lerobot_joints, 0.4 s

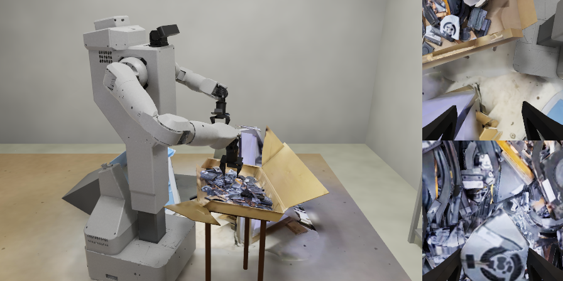R joints -69 -36 100 100 -18 -52 50, 476 -25 113, -7 13 -99, 99 12 -5, 61. L joints -40 68 19 -135 5 38 64, 310 288 236, 7 -40 -91, -98 -18 0, 63. Camera 961 -1655 914, -32 88 -34, 94 34 0
{"right_j1.pos": -69.2, "right_j2.pos": -36.5, "right_j3.pos": 100.0, "right_j4.pos": 99.7, "right_j5.pos": -18.4, "right_j6.pos": -52.2, "right_j7.pos": 49.7, "right_grip.pos": 68, "left_j1.pos": -40.1, "left_j2.pos": 67.7, "left_j3.pos": 19.0, "left_j4.pos": -134.7, "left_j5.pos": 5.3, "left_j6.pos": 37.7, "left_j7.pos": 64.3, "left_grip.pos": 70}

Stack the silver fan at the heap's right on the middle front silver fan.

{"right_j1.pos": -68.9, "right_j2.pos": -28.1, "right_j3.pos": 98.9, "right_j4.pos": 95.8, "right_j5.pos": -10.8, "right_j6.pos": -49.0, "right_j7.pos": 59.0, "right_grip.pos": 22, "left_j1.pos": -40.1, "left_j2.pos": 67.7, "left_j3.pos": 19.0, "left_j4.pos": -134.7, "left_j5.pos": 5.3, "left_j6.pos": 37.7, "left_j7.pos": 64.3, "left_grip.pos": 71}
